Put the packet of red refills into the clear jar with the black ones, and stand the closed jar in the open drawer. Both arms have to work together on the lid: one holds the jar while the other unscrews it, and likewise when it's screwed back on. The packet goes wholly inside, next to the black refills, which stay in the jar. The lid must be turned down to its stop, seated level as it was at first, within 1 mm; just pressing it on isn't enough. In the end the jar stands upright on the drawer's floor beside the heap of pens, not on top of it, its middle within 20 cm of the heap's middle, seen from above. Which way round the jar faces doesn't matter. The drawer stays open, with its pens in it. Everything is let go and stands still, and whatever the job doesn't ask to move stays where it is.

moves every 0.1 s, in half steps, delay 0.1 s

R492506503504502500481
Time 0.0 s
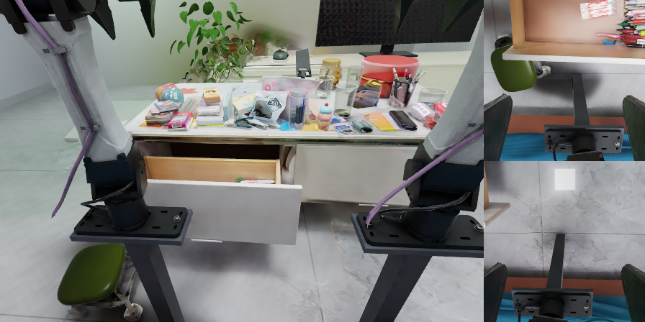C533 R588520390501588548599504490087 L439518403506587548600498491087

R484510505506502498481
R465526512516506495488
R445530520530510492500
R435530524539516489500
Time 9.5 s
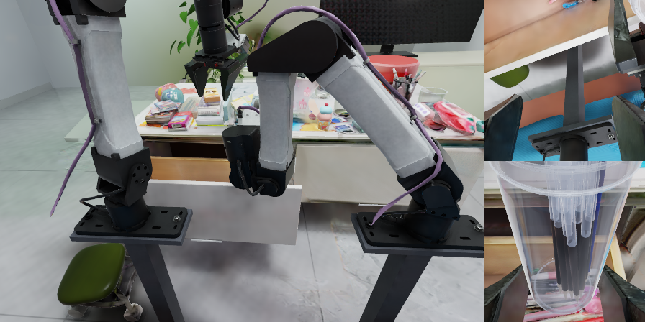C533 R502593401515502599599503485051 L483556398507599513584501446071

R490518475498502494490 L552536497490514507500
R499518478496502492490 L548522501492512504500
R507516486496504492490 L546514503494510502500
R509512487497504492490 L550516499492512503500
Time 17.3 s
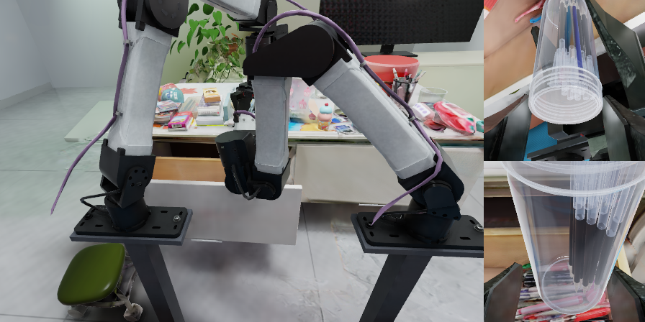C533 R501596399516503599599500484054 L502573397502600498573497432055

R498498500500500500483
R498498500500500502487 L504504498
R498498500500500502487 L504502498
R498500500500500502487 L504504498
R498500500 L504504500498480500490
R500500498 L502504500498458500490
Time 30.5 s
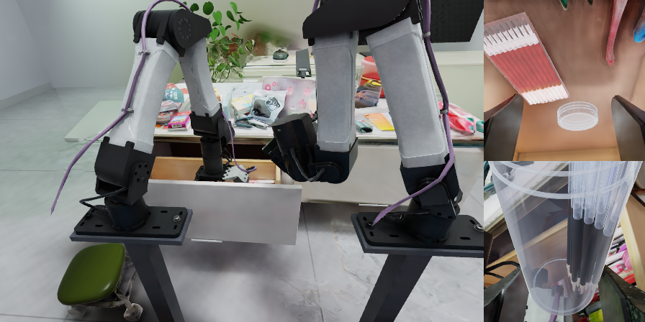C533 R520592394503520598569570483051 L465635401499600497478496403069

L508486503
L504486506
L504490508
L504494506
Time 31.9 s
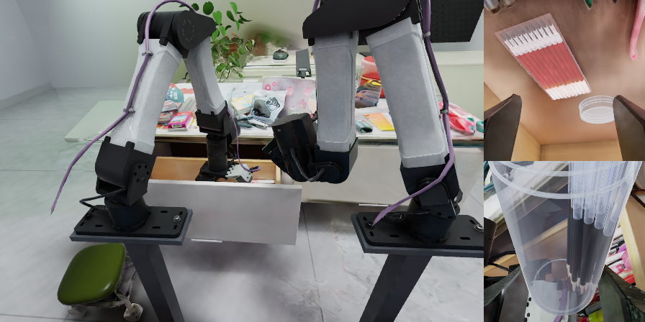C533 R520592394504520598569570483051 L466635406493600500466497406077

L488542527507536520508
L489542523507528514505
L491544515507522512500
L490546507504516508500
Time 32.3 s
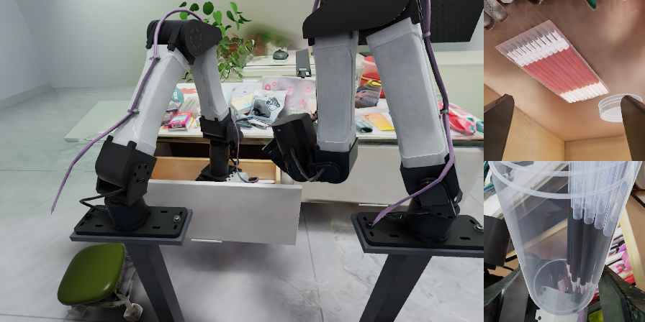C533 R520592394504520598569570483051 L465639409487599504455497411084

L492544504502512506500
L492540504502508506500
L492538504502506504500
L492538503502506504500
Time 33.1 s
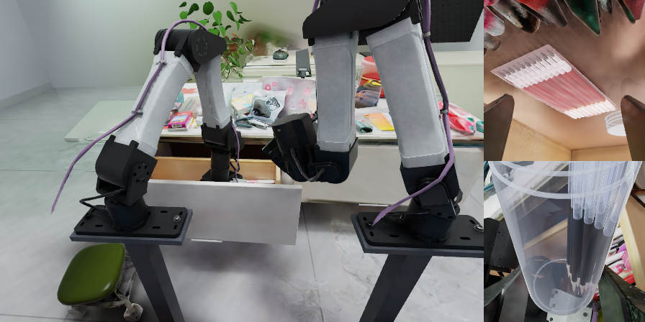C533 R520592394504520598569570483051 L465643409486599505453498412084

L492528501500506504492
L492526501500506504495
L490526499500506504500
L490528495500506506500
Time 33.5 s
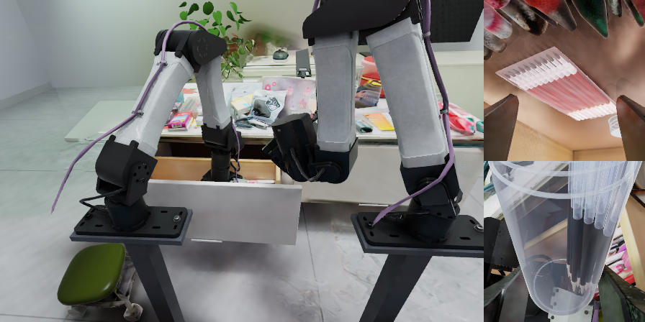C533 R520592394504520598569570483051 L466644410486599506452498412077

L490524495500506504500
L499512490500494504492
L503512480500484504492
L506512472498474504487
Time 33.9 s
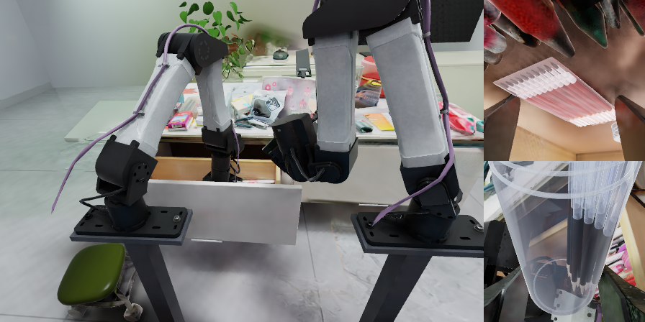C533 R520592394504520598569570483051 L466645410486599506451499413070

L510512463498466504492
L509512459498460504487
L507512455498458504491
L500514462496466504494
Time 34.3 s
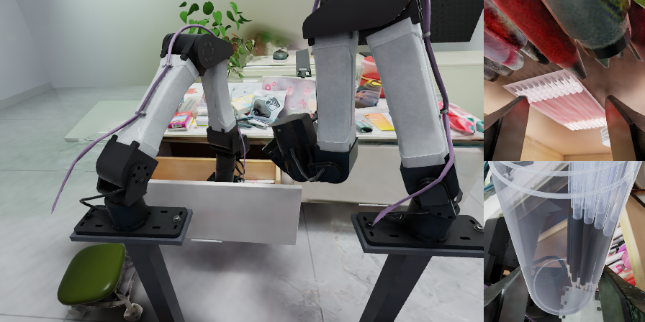C533 R520592394504520598569570483051 L469646407486599505462499408055

L492518468496474504500
L488518475496482504493
L489516479496486504493
L489516481496488504495
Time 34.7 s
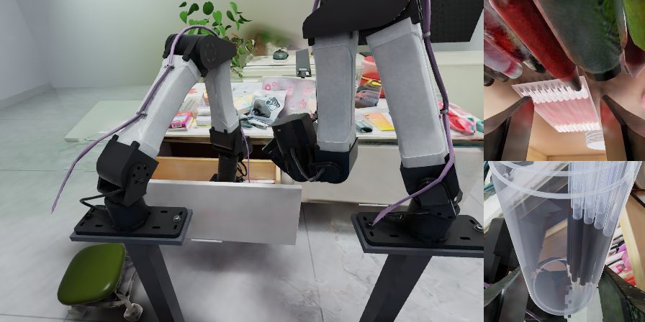C533 R520592394504520598569570483051 L470646406485599504467499406048

L491516481496488504500
L491516483496488504500
L491514483498488504500
L491514483498488504476
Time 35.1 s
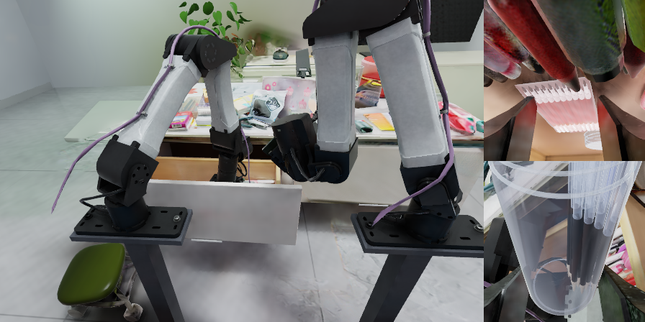C533 R520592394504520598569570483051 L470646405485599503468498405047

L489516483498488504476
L491516483498490504484
L491514483498490504486
L491514483498490504486
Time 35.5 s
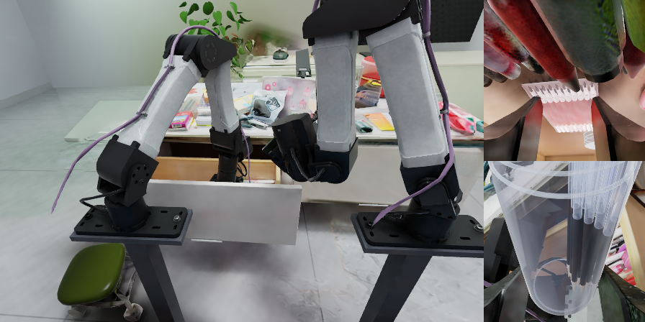C533 R520592394504520598569570483051 L470646405485599503468498405038

L491514483498490504486
L491500481498490504490
L491484477498490504490
L489460477498490504490
L490436475498490504490
L491414479498492504490
L493400486498492504490
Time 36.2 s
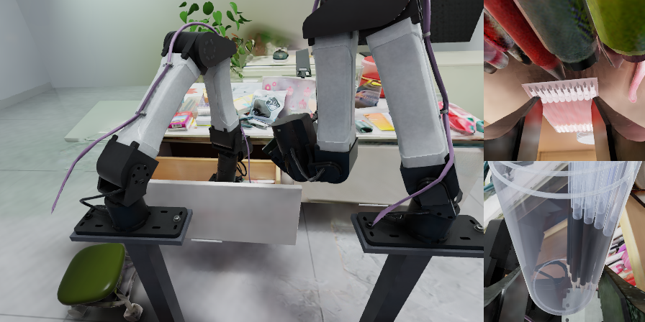C533 R520592394504520598569570483051 L470641404485599503469498405038

L491424487498494504490
L487454477494494504490
L480478469492494506490
L480484469492494506490
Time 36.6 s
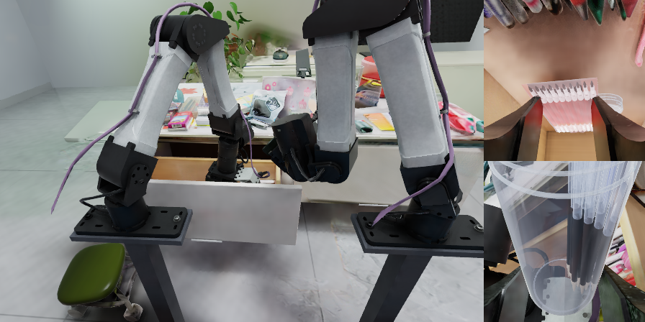C533 R520592394504520598569570483051 L470634405485599505470500405038

L484484475494494504490
L487482479494494504490
L491484483496494504490
L498484494
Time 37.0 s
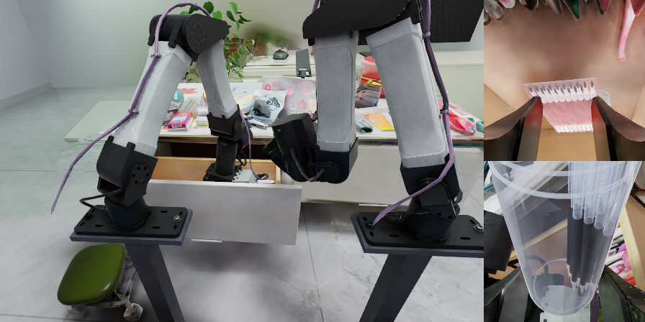C533 R520592394504520598569570483051 L469633402483599502471497404038

L500492498
L498498498
hold
hold
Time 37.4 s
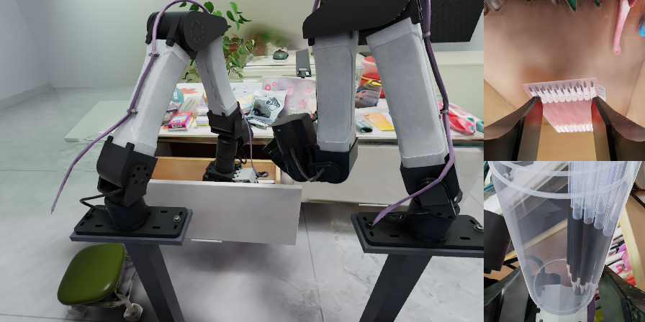C533 R520592394504520598569570483051 L469632402482598502473497404038

hold
hold
L498472500499500492490
L494442500499498484490
L490400503498494474490
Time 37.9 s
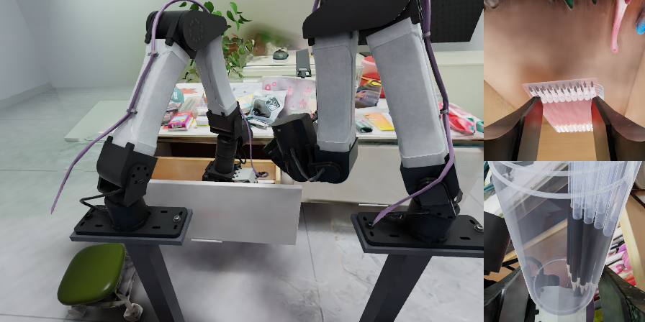C533 R520592394504520598569570483051 L468628401483599502473498404038

L490376507498494466490
L494368500493494460490
L499370486487498461490
L519376477483500459490
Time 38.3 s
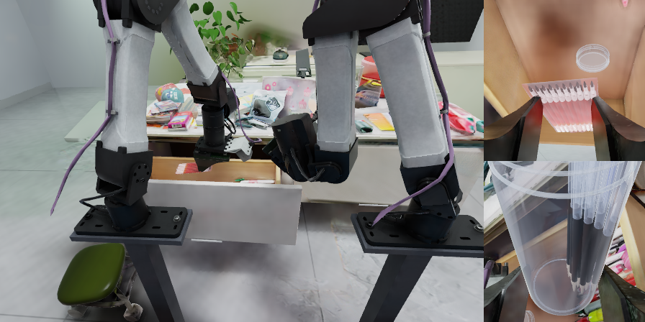C533 R520592394504520598569570483051 L466606405499600508480507402038

L535374478481500457490
L565372488485498457490
L584372491489498455490
L603384485489496459490
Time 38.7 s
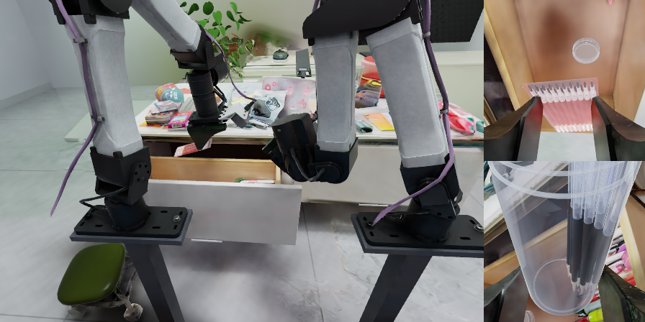C533 R520592394504520598569570483051 L470586404515599504483507402038

L617394483487494461490
L621414482490496465490
L613430487490494469490
L604442489490492473490
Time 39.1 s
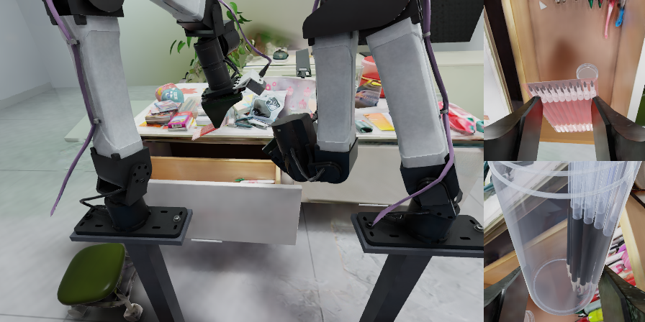C533 R520592394504520598569570483051 L485572402528596502485507401038

L580458497492494476490
L582462501492494476490
L586466501493494478490
L604458501492496476490
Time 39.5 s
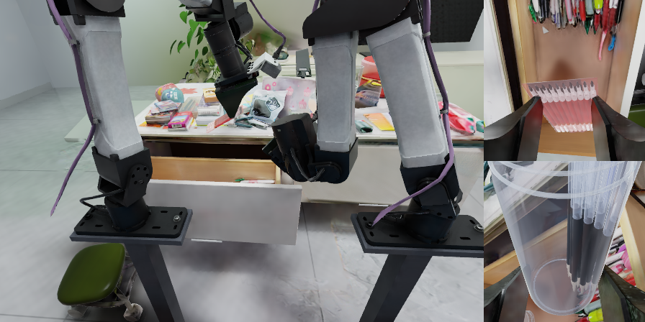C533 R520592394504520598569570483051 L495565400534594503489507401038

L590468504495498478490
L588472504493496478490
L590472504491496479490
L609464505492496476490
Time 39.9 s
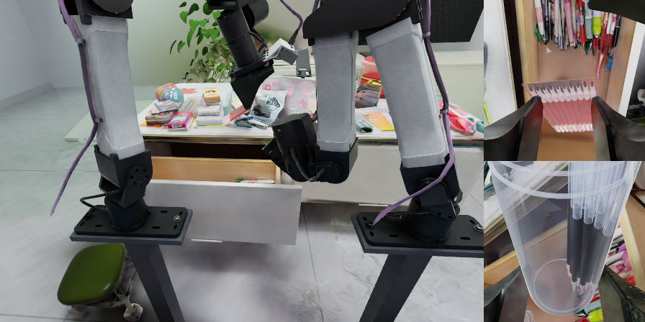C533 R520592394504520598569570483051 L505560400539592503491507401038

L592470504495498478490
L592474502493498480490
L596476502493498480490
L615472505495498478490
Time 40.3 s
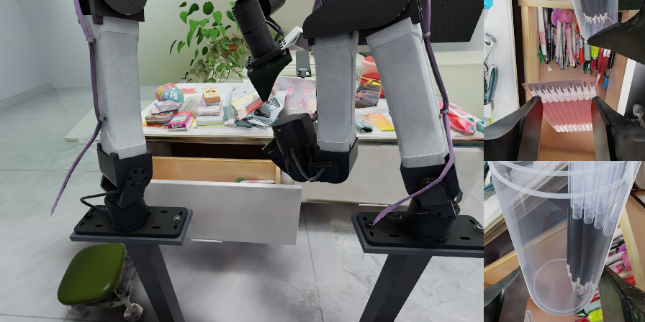C533 R520592394504520598569570483051 L516555399543590504493508401038

L594480502495500480490
L594484502495498482490
L600486504493498482490
L617486505495498480490
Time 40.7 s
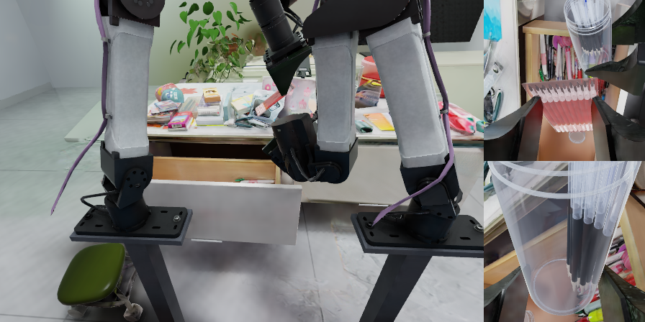C533 R520592394504520598569570483051 L527551398547588503494507400038

L596492504495500482490
L594496502495500484490
L601496506497498484490
L619498505497498484490
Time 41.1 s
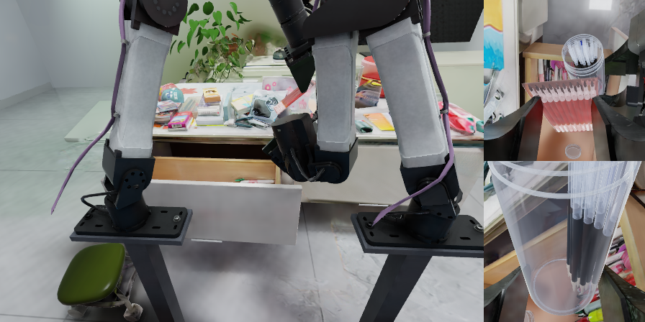C533 R520592394504520598569570483051 L539550398551586503495506400038

L596504502497500488490
L588510504497500490490
L579512509499498492490
L581510511499498490490
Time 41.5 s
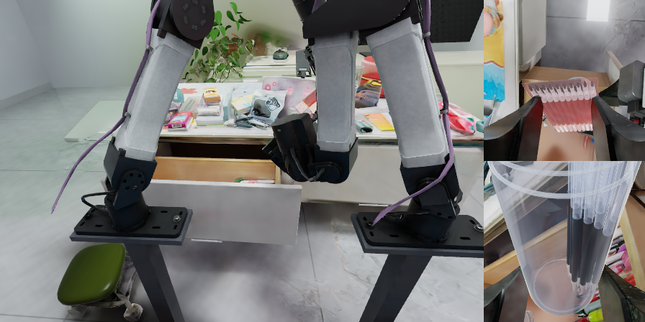C533 R520592394504520598569570483051 L551550396553585502495505400038

L576514505499498492490
L556514504499498492490
L533520508500500494490
L515524509500500494490
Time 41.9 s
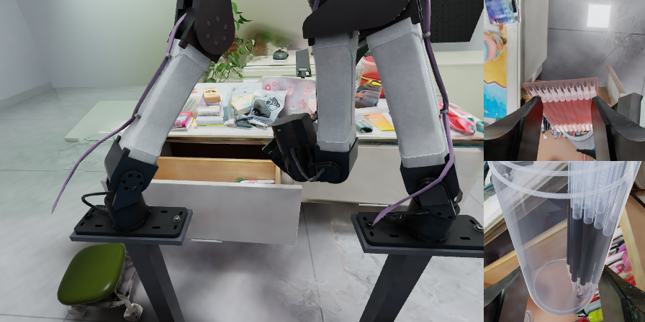C533 R520592394504520598569570483051 L557550395554584502496505400038

L509528511500500494490
L513514515503500488490
L521484523509500479490
L523468523512500475490
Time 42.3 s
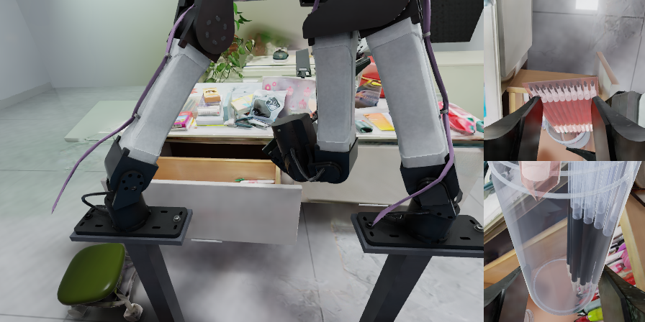C533 R520592394503521598569570483051 L554559393547588498496500400038

L521474523511502477490
L523480523509502479490
L523480523509502481490
L525482522507502482490
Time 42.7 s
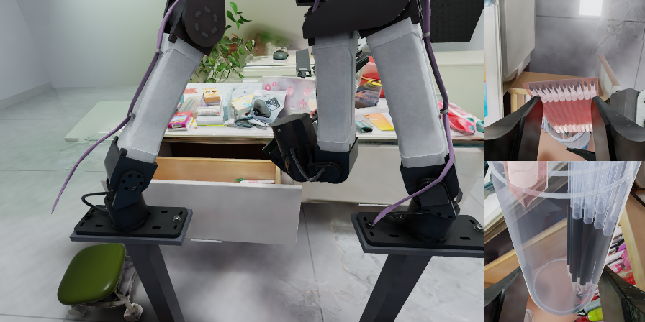C533 R520592394503521598569570483051 L553558393549587499496502400038

L525482522507502482490
L525482522507502484490
L523480523507502484490
L523482521507502484490
